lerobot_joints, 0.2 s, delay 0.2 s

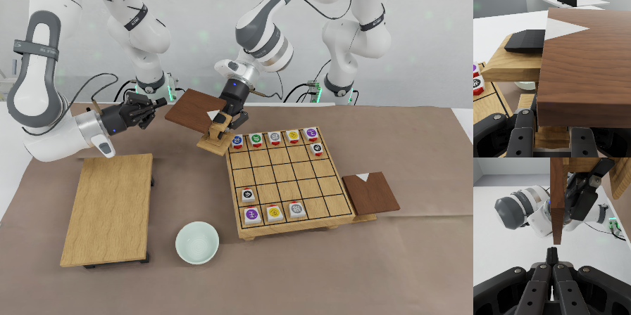R joints -28 16 15 -114 62 60 -44, 427 -252 273, -46 89 6, -3 5 -100, 1. L joints -33 4 -21 -122 119 154 -130, 478 -102 202, 83 -41 -38, -44 -90 0, 27. Camera 1052 -54 873, -59 1 -81, 0 100 2
{"right_j1.pos": -27.6, "right_j2.pos": 15.7, "right_j3.pos": 14.9, "right_j4.pos": -114.1, "right_j5.pos": 62.1, "right_j6.pos": 60.3, "right_j7.pos": -44.0, "right_grip.pos": 1, "left_j1.pos": -32.9, "left_j2.pos": 4.3, "left_j3.pos": -20.9, "left_j4.pos": -122.4, "left_j5.pos": 118.6, "left_j6.pos": 153.9, "left_j7.pos": -130.0, "left_grip.pos": 31}

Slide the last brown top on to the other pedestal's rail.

{"right_j1.pos": -26.6, "right_j2.pos": 12.2, "right_j3.pos": 15.2, "right_j4.pos": -117.8, "right_j5.pos": 62.8, "right_j6.pos": 63.4, "right_j7.pos": -44.1, "right_grip.pos": 0, "left_j1.pos": -32.9, "left_j2.pos": 4.3, "left_j3.pos": -20.9, "left_j4.pos": -122.4, "left_j5.pos": 118.5, "left_j6.pos": 153.9, "left_j7.pos": -130.0, "left_grip.pos": 0}
